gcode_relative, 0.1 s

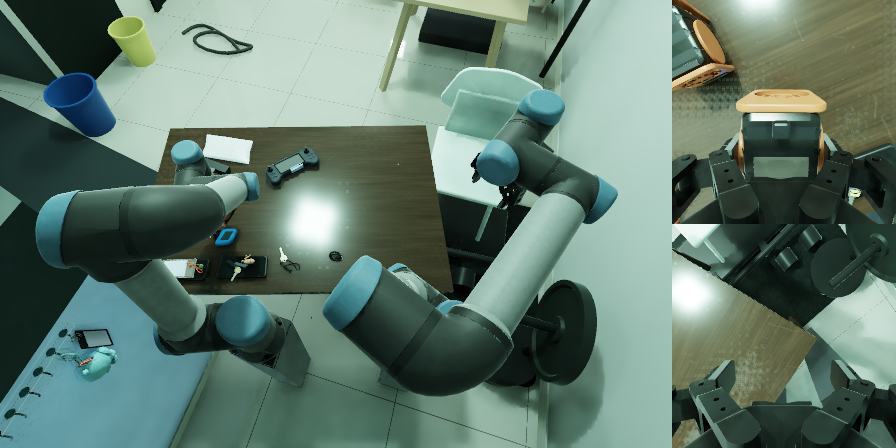R 320 -351 399, 0 -2 -100, -83 -55 1, 85. L 409 443 138, 0 0 -100, -37 -93 0, 63. Camera -196 17 1172, 47 2 -88, 3 -100 -1

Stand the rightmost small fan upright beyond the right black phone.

T2 G91 G1 X-14.4 Y-16.6 Z-6.2 A0.0 B0.0 C0.0 S43.7
